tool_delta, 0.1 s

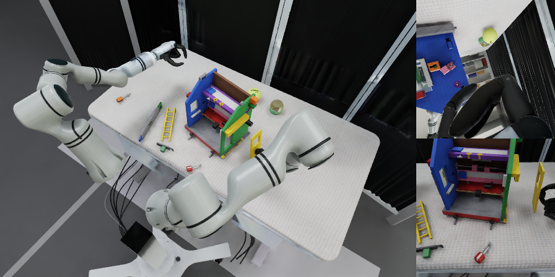R 197 897 532, 13 11 99, 10 99 -12, 19, tips -15 98 107, -32 116 133, -29 87 77, -41 86 60, -60 81 54. L -102 783 923, 91 30 -27, 36 -30 88, 25, tips 16 95 111, 41 115 137, 36 84 80, 48 85 63, 64 81 53. Camera 976, 0 83 55, 100 0 0

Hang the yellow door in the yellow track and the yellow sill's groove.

R499501502500501500481t500500500m500500500 L500500500500500500506t500500499l500500500
